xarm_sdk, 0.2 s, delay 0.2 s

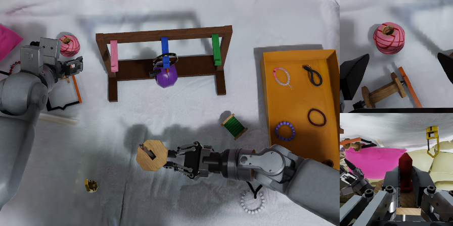R 401 91 99, 8 94 -33, -100 8 -2, 16. L 669 356 93, 68 -8 -73, -8 -100 3, 88. Camera 146 40 1229, 32 2 -95, 7 -100 0
right.set_servo_cartesian([401.2, 91.0, 98.9, -176.6, 71.0, -91.3])
right.set_gripper_position(137)
left.set_servo_cartesian([668.7, 356.3, 93.2, 177.4, -43.1, -2.9])
left.set_gripper_position(756)

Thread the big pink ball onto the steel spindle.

right.set_servo_cartesian([401.1, 90.8, 98.8, -176.7, 71.0, -91.4])
right.set_gripper_position(0)
left.set_servo_cartesian([680.3, 371.2, 86.2, 177.7, -42.5, 1.0])
left.set_gripper_position(767)
